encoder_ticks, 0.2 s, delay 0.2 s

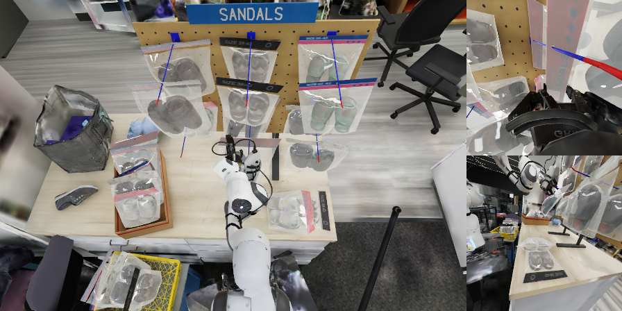R joints -33 -13 11 -134 -39 200 -51, 636 -145 451, 95 -18 -27, -25 13 -96, 50. Camera 10 -1 1447, 48 -12 -87, -35 -94 -6
1672,1902,2168,519,1607,4319,1464,50

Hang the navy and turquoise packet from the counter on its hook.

1661,1917,2183,533,1621,4316,1446,74
